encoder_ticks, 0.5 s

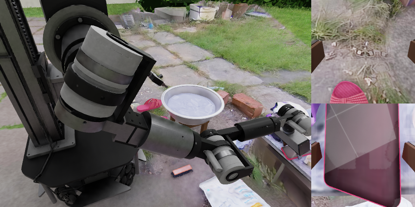R joints 147 -83 -86 -37 -1 63 0, 858 -458 290, 51 -8 -86, -14 -99 1, 74. L joints -81 -89 104 -100 16 45 -20, 639 468 214, 75 2 -66, 1 -100 -1, 74. Torso joints 176. Base. Camera 55 -758 950, 32 76 -56, 92 -38 0
3715,1099,1074,1625,2041,2762,2052,74,1122,1040,3226,906,2234,2563,1820,74,176,0,0,2048

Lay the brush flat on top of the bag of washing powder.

3674,1083,1067,1484,2036,2880,2059,74,1122,1040,3226,906,2234,2563,1820,74,176,0,0,2048
